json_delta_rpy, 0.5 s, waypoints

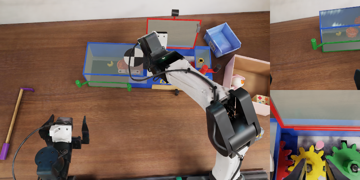R 467 -74 125, 62 -8 -78, -10 -99 3, 24. L 225 241 170, 96 -3 -29, -7 -99 -13, 99. Camera 28 23 885, 37 -1 -93, -5 -100 -1

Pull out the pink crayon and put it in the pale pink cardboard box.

{"right": {"position": {"x": 5.9, "y": -6.7, "z": 14.7}, "rotation": {"roll": 0.9, "pitch": -2.5, "yaw": 0.3}}, "left": {"position": {"x": 0.1, "y": 0.1, "z": 0.3}}}
